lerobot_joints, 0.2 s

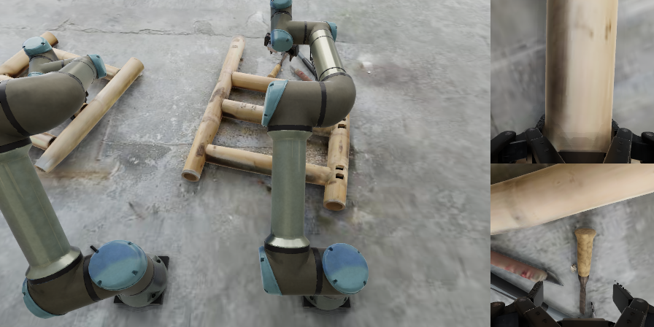R joints 90 -31 40 -115 -98 26, 920 -184 110, 27 -13 -95, 45 89 0, 87. L joints 110 -48 77 -119 -90 131, 636 646 31, -1 0 -100, 94 -35 -1, 71. Camera -155 -17 952, 52 -1 -85, 1 -100 2
{"right_j1.pos": 89.8, "right_j2.pos": -31.4, "right_j3.pos": 40.0, "right_j4.pos": -115.3, "right_j5.pos": -98.3, "right_j6.pos": 25.9, "right_grip.pos": 100, "left_j1.pos": 110.0, "left_j2.pos": -47.6, "left_j3.pos": 76.9, "left_j4.pos": -118.8, "left_j5.pos": -89.7, "left_j6.pos": 130.8, "left_grip.pos": 81}

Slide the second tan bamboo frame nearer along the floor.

{"right_j1.pos": 89.8, "right_j2.pos": -31.4, "right_j3.pos": 40.0, "right_j4.pos": -115.3, "right_j5.pos": -98.3, "right_j6.pos": 25.9, "right_grip.pos": 100, "left_j1.pos": 108.8, "left_j2.pos": -49.3, "left_j3.pos": 79.5, "left_j4.pos": -120.0, "left_j5.pos": -89.9, "left_j6.pos": 129.7, "left_grip.pos": 36}
